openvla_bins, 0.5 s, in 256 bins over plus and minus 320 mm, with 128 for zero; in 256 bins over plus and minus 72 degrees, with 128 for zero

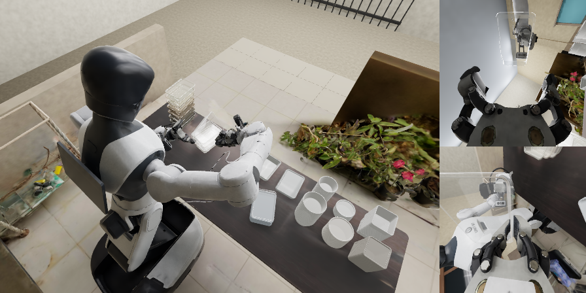R -14 -34 1119, -72 3 70, 51 70 50, 6. L -164 -73 1206, 72 -2 -70, 51 71 50, 120. Camera 1263, 0 -59 -80

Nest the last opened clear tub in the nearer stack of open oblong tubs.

129 129 134 123 132 133 0 128 128 128 128 128 128 255
